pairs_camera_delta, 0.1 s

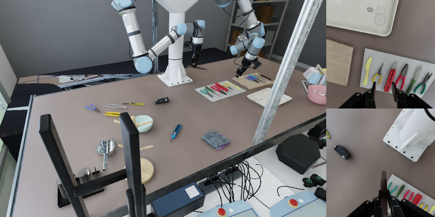R 249 -340 1466, -3 85 53, 49 -45 75, 18. L 626 -273 1529, -17 66 73, -76 38 -52, 42. Camera 789, 0 -83 -56

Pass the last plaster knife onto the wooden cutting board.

R: grip=-18 | L: position x=-117 y=-18 z=-59 rotation rx=-0.4 ry=-6.3 rz=-3.7
